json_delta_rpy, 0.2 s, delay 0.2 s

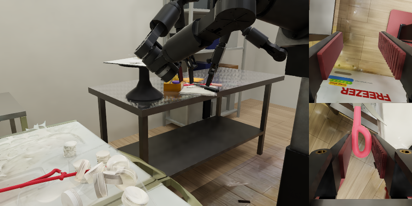R 577 -176 93, 25 11 -96, 48 -88 2, 27. L 455 134 170, 4 -23 -97, -98 -17 0, 49. Camera -324 926 394, 75 -59 -29, -62 -79 -1

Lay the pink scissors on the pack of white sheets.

{"right": {"position": {"x": 16.5, "y": -18.7, "z": -4.0}, "rotation": {"roll": 0.3, "pitch": -0.3, "yaw": -7.4}, "grip": 0.00}, "left": {"grip": 0.58}}
